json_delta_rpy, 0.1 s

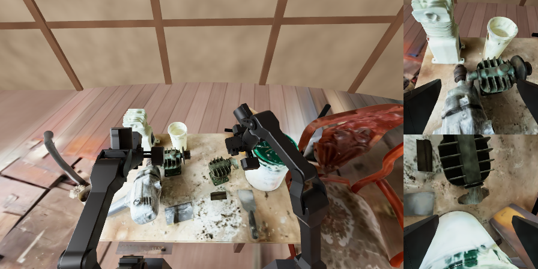R 407 -95 200, 22 12 -97, 96 15 24, 86. L 356 282 274, 74 0 -67, 1 -100 1, 86. Camera -69 48 829, 68 2 -73, 1 -100 -2

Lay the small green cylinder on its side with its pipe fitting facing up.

{"right": {"position": {"x": 0.5, "y": 1.9, "z": -3.0}, "rotation": {"roll": -0.4, "pitch": 0.3, "yaw": 1.0}}}
